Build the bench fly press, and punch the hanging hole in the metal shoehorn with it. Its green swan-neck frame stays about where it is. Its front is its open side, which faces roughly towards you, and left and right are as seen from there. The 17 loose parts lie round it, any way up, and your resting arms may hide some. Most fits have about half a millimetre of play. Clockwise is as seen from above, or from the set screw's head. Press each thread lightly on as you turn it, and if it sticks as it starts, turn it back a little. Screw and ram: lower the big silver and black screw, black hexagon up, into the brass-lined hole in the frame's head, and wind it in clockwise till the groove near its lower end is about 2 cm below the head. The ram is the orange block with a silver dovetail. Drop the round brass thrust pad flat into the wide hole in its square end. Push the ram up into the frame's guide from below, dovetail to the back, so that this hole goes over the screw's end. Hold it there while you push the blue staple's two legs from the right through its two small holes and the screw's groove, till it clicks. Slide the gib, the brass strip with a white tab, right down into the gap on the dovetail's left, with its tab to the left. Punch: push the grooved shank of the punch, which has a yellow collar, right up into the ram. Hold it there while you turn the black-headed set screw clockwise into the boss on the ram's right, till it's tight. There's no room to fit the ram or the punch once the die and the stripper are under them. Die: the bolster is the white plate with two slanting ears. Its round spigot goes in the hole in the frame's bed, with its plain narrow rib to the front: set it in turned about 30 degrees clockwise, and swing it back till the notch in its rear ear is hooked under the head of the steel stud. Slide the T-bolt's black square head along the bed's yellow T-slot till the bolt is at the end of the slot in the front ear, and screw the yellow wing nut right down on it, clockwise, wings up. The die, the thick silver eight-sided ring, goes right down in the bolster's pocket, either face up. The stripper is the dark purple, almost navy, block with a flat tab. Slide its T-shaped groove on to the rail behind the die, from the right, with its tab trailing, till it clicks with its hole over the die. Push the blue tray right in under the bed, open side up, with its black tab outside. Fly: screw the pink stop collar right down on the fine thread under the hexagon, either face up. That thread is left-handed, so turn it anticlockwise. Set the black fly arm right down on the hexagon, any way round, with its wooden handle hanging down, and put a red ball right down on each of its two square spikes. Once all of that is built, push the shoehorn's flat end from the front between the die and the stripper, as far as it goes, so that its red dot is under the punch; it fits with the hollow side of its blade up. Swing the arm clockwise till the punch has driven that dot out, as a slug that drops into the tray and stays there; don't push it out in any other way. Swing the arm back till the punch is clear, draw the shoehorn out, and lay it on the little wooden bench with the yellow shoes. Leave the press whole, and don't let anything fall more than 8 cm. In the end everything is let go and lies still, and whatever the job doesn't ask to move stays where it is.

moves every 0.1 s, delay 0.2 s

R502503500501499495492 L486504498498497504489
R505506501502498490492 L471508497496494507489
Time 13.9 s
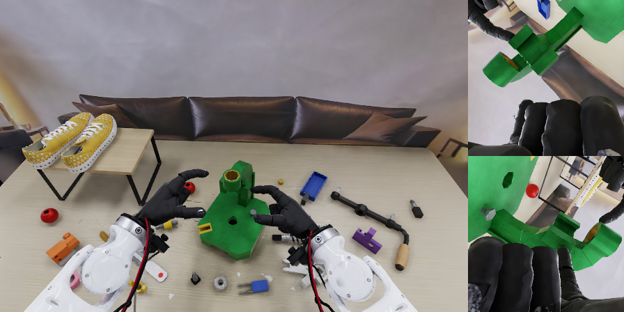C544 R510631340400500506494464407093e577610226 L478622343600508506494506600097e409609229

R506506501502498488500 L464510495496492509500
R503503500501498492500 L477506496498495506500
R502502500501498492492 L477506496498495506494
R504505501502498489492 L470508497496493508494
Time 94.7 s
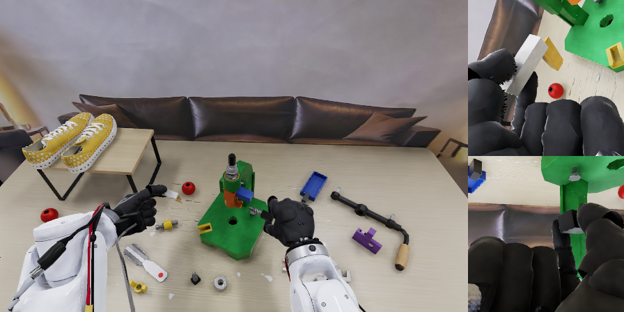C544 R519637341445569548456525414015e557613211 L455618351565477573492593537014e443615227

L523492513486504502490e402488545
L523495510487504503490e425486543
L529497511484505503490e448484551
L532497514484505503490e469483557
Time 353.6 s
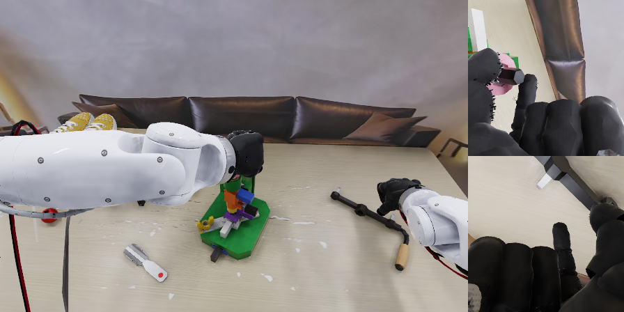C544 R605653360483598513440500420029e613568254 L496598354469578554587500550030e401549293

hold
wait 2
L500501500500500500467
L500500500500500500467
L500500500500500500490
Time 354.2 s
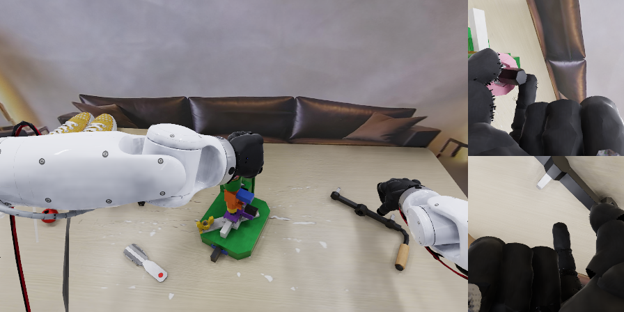C544 R605653360483598513440500420029e613568254 L496599354469578554587500550030e401549293

L500500500500500500490
L500500500500500501490
hold
hold
hold
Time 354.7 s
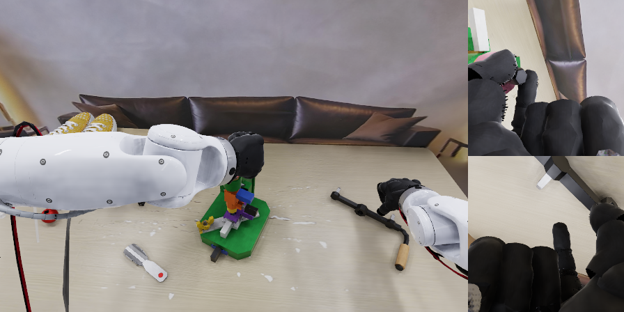C544 R605653360483598513440500420029e613568254 L496599354469578554587500550013e401549293

hold
L499500499500506499490
L499501499499513499490
L498501499499515499490
L498501499500515499490
L498501499500515500490
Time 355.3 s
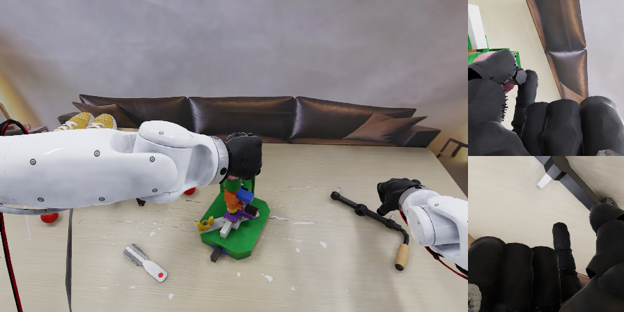C544 R605653360483598513440500420029e613568254 L496599354476579557592500539013e398548291

L498501500499514500490
L498501500499514500490
L498501500500515500490
L498501500500515500490
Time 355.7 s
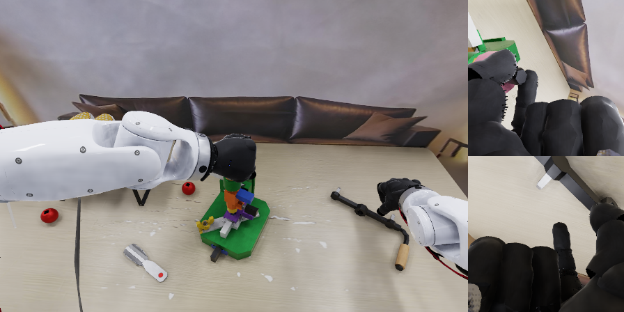C544 R605653360483598513440500420029e613568254 L496599354488579561598499520013e394546289

L498501500499515500490
L498501500499515500490
L498501500500515500490
L499501500500515501490
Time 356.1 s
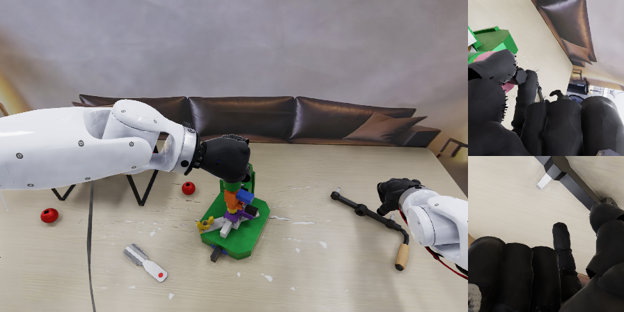C544 R605653360483598513440500420029e613568254 L496599354504579562600499495013e393545288

L498501500499515501490
L498501500499509500490
hold
hold
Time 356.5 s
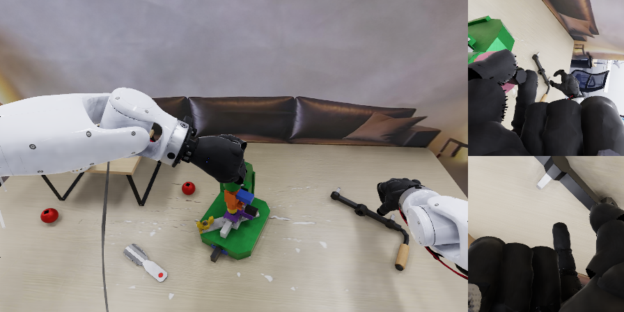C544 R605653360483598513440500420029e613568254 L496599354516579560597500474013e395543289

hold
L499500500500500500525
L499500500500500500525
L499501500500500500515
hold
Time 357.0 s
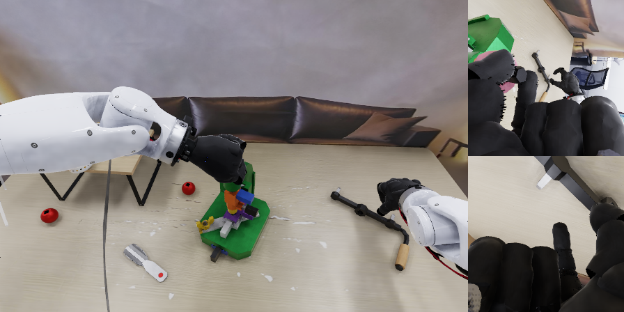C544 R605653360483598513440500420029e613568254 L496600354517579559596499473022e395543290

hold
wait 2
L499488500
L499477500
L497471504499495497500
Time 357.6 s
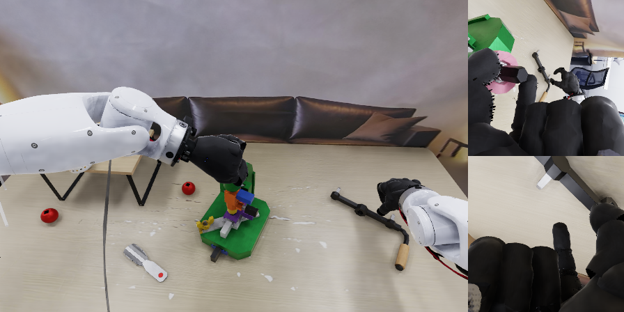C544 R605653360483598513440500420029e613568254 L496600354517579559596499473031e395543290

L493475507496490495500
L489486509494487493506
L488493509493486492506
L487499509492486492506
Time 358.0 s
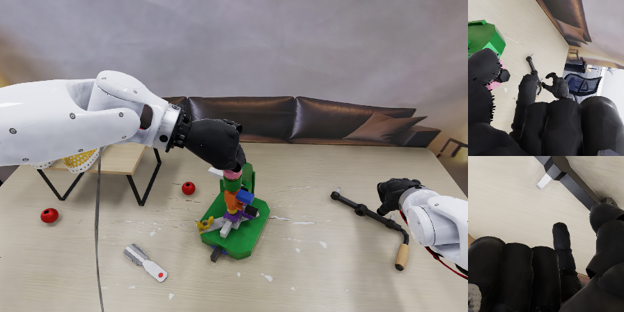C544 R605653360483598513440500420029e613568254 L494592355515581557598495481031e393541288

L487499509493486492500
L487500509493485492505
L488501508492485492500
L488503508492485492505
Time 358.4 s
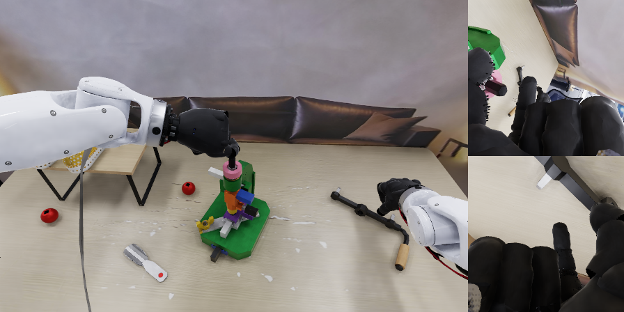C544 R605653360483598513440500420029e613568254 L488590360513585550598481506039e389544284

L488504509493485492500
L487507509492486492506
L487508509492486491505
L487510510492485492505
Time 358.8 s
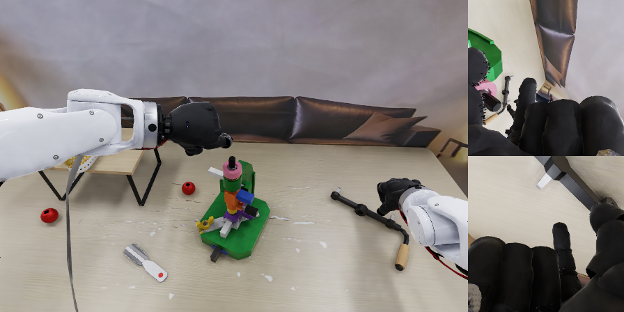C544 R605653360483598513440500420029e613568254 L484591363513589544592473527043e386547282

L487512509492485492500
L488512508493485492505
L487514508492485492500
L488516508492486492505
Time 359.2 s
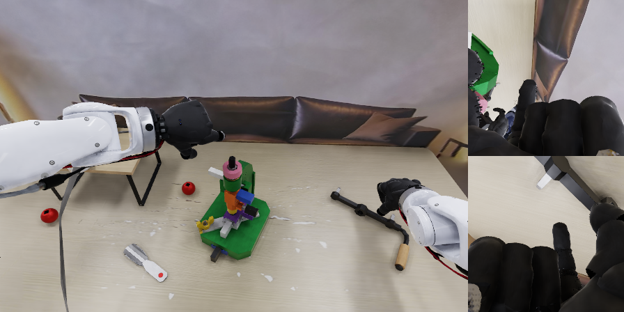C544 R605653360483598513440500420029e613568254 L479595367516592536580467549049e385550280

L487517509492485492500
L486520510492485492505
L487521510492485492500
L488524509492485492505
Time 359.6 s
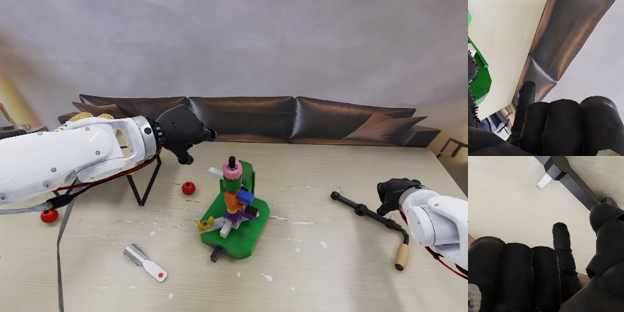C544 R605653360483598513440500420029e613568254 L473602371520594528561465571054e384555279

L489524509492486492500
L489526509492486492500
L488526510492485492500
L489529509492485492500
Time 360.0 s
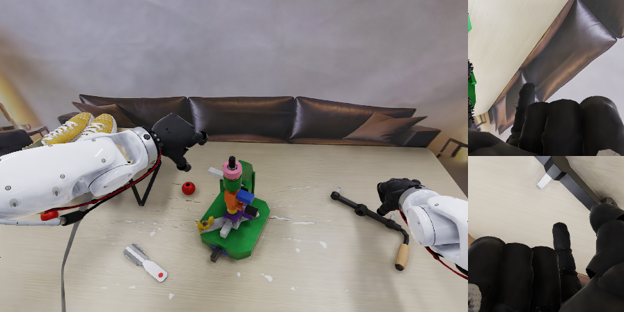C544 R605653360483598513440500420029e613568254 L467612375526594523539468586059e386559279

L489530509492485492500
L489532509492486492505
L488533509492486492505
L493521506495491495500
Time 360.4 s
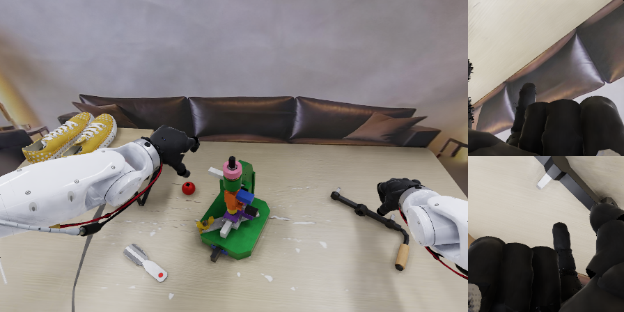C544 R605653360483598513440500420029e613568254 L463622378532593519519475595059e388565279

L494521506496491496500
L492526509494488493500
L493524505495491495500
L493523506496492496500
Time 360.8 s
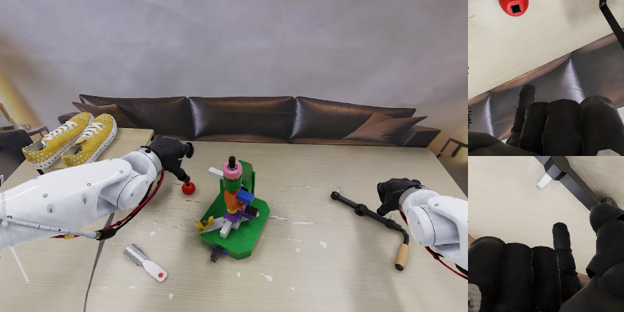C544 R605653360483598513440500420029e613568254 L459634382538591516498483599063e392571280

L493523507495491494500
L493524506495491495500
L496513504497494497500
L498510503498495497500
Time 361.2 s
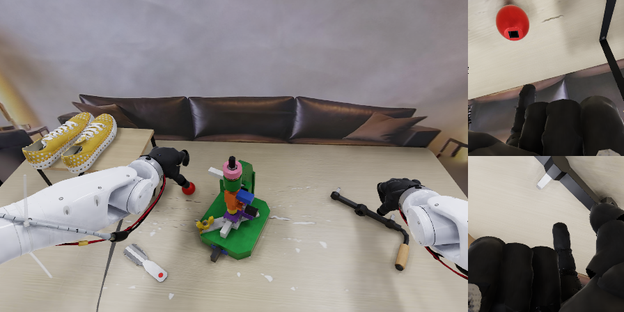C544 R605653360483598513440500420029e613568254 L455644384543589515485491598063e396576281

L496510504498495497500
L496512503497495497500
L498509503498496498500
L499507503499497498500
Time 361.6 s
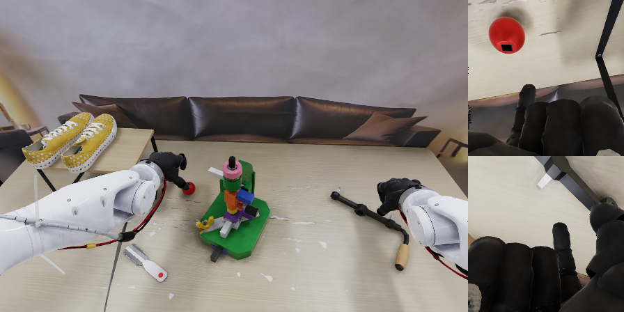C544 R605653360483598513440500420029e613568254 L453649385545588515477496597063e399579281

L499506503499497498500
L498506502498497498500
L499506502498497498500
L499505502
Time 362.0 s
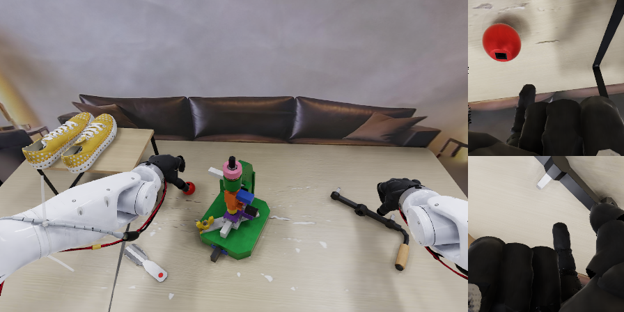C544 R605653360483598513440500420029e613568254 L452652386547587515473498596063e401581282

L500503501
hold
L502499501
L502499501
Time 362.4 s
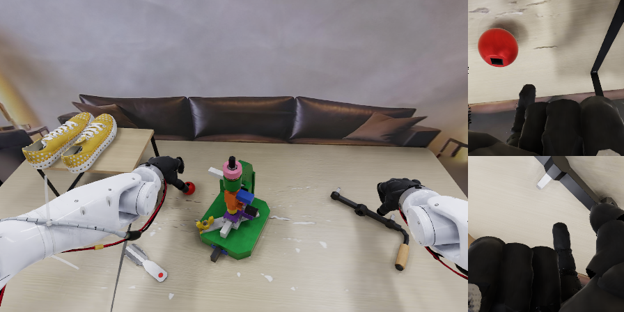C544 R605653360483598513440500420029e613568254 L452654386547587514471500596063e402581282

L502499501
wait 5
R498511502 L503509501500498500500
R496520504500499500500 L505518501
R496517502 L505515499
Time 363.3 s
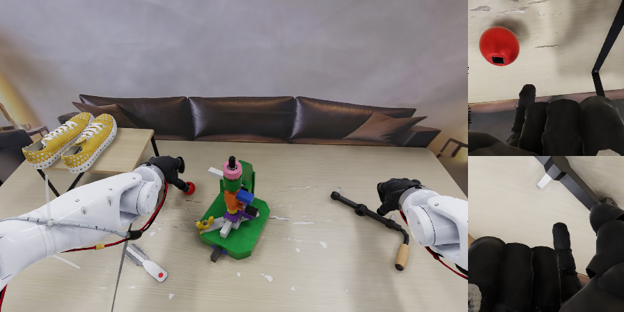C544 R605654360483598513440500420029e612569255 L452654387547587515470500595063e403582282

R499514501 L502512499500498500495
R499514502 L502511501501498500495
R498516501 L503513499
R499513500 L502510500
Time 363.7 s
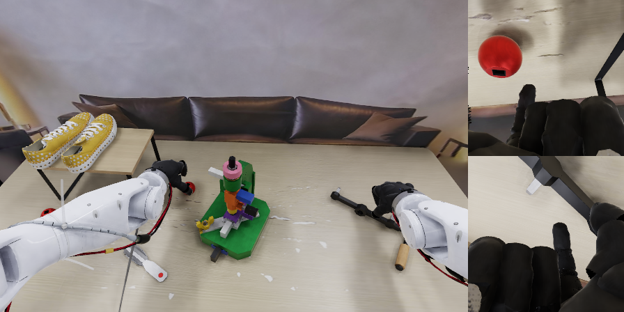C544 R604660362483598513440500420029e610572257 L454659387547587517468499595062e407585283

R500510500 L502509500
R499508500 L502508500
R499505499 L501505500500499500500
R499506499 L501505500500499500495
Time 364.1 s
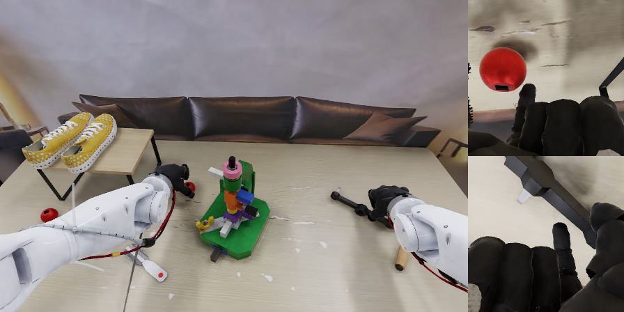C544 R604664362483598513440500420029e608575259 L455663387547587517467500594061e410587283

R500508500 L501506501500500500495
R499509500 L501508500
R500506499 L500504500
R500503499 L501502499
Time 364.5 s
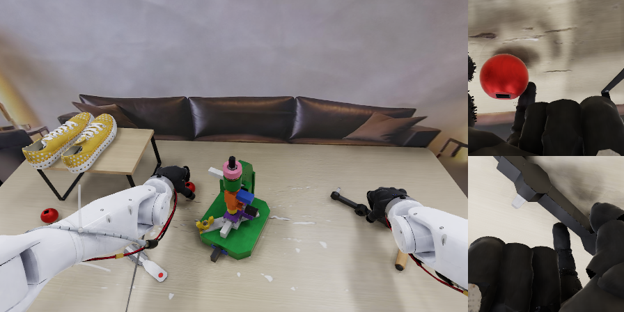C544 R603666362483598513441500420029e607576259 L456665388547586517467500594056e412588283

R500501499499499500470 L500501500500500500460
R500501499499499500470 L500501500500500500460
R501501500500500500492 L499501499500500500460
R501501500500500500492 L499501499500500500460
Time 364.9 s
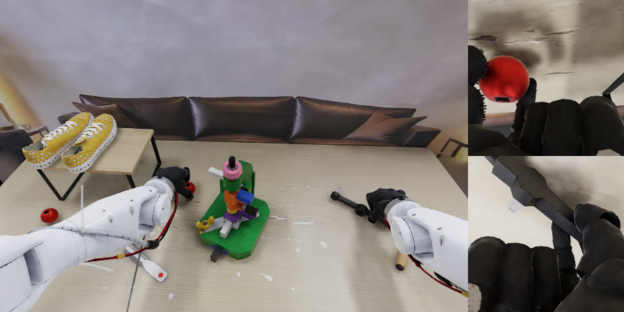C544 R603667362482598512441500419012e606576260 L456666388547586517467500594043e413588283

R501501499500500500492 L499501499500500500460
R500501499
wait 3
R500487499 L499486499
R500474499 L499472499
R499462503 L499454499501505500490
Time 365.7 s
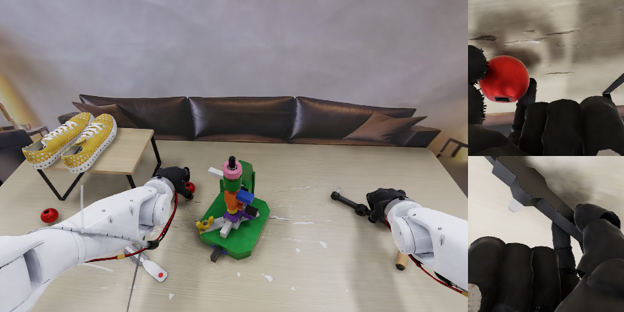C544 R603667362482598512441499419012e607576259 L456666387548586517467500594043e411587283

R497458504502499500492 L499444495501511500490
R487453504507497499492 L494440491502515500490
R480449503511495498492 L493440488502517499490
R471448501513493498492 L492441487501517500490
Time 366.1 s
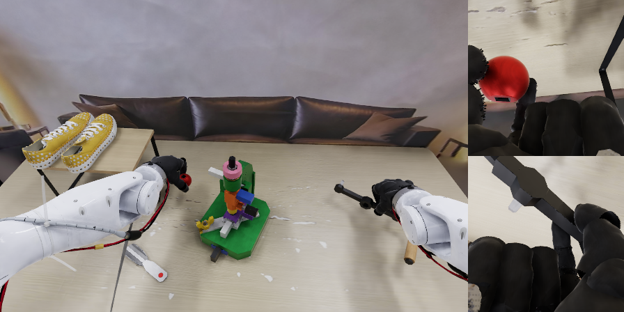C544 R603656361482598511441499419012e611570256 L455652385548587512473501596043e401581281

R471448500514494498492 L492439488502517500490
R469449500513493499492 L493437489502517499490
R469450499513493499492 L492438488502517500490
R470449500514493498492 L491439488502517500490
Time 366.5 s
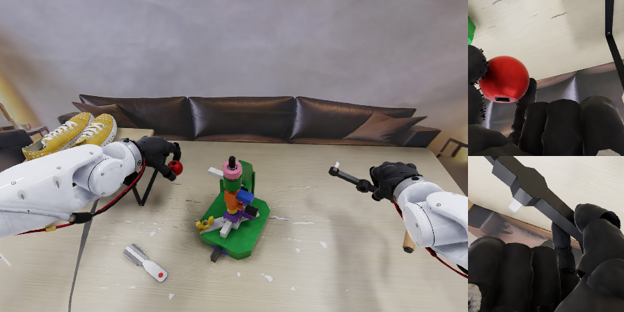C544 R592634361484595528448516416012e616562249 L452627377551586498502502600043e386568276

R468450500515493498492 L491439488502517499490
R466452500516493498492 L491439489502516499490
R464453499516492498492 L491438489502516500490
R478471499510495499492 L494461496503509500490
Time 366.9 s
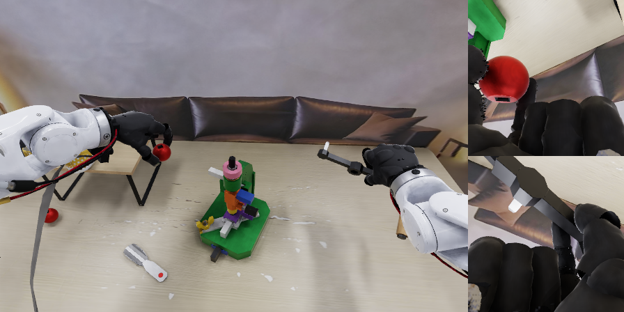C544 R580615361483588545457534416012e618558245 L449605370549586484528502596043e380559272

R493489500504499500492 L496483504
R501497501 L499498502
R500498501
R500497501
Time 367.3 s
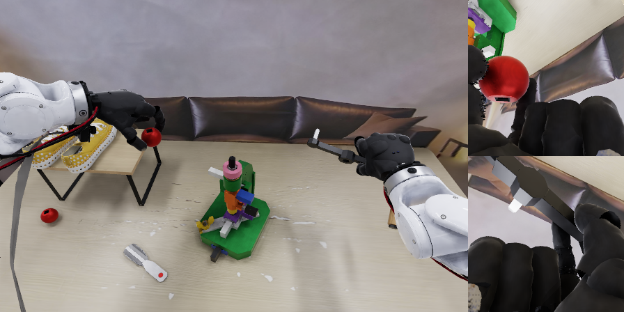C544 R573606360482583553462544419012e618557245 L447593368547586481538500592043e378554271

R500497501
R500498501
R500498501
R500497501
R500497501
R500498501
R500498501
R500498501
R500497501
R500497501
R500498501
R500498501
R500498501
R500498501
R500498501
R500498501
R500498501
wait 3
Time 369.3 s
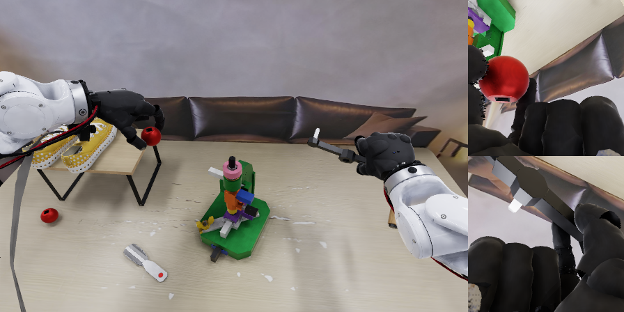C544 R573606360482582554462544419012e618557245 L447592369547586481538499592043e378554271

hold
R496498502501499500492e500501501
R487492507505496499492e498506505
R475484514510492499492e495512510
R463477519514489499492e492519514
R454471520518487499492e488526517
